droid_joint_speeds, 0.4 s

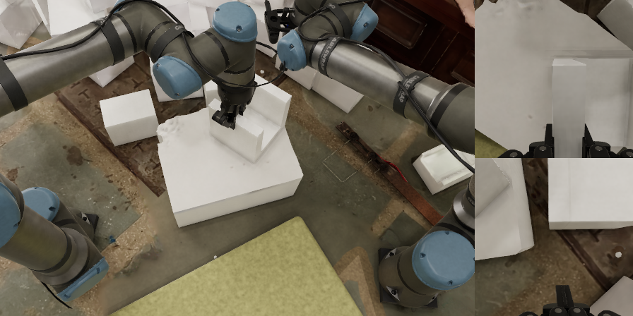R joints -44 -107 -93 -67 98 -59, 495 -79 195, -5 17 -99, 97 26 0, 0. L joints -132 -88 -101 -81 89 -102, 259 32 274, 0 -1 -100, 87 -50 1, 25. Camera -253 -13 1106, 44 3 -90, 11 -99 2

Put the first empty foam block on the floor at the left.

[0.00, 0.00, 0.00, 0.00, 0.00, 0.00, 1.00, 0.02, 0.05, 0.08, -0.14, 0.00, -0.05, 1.00]
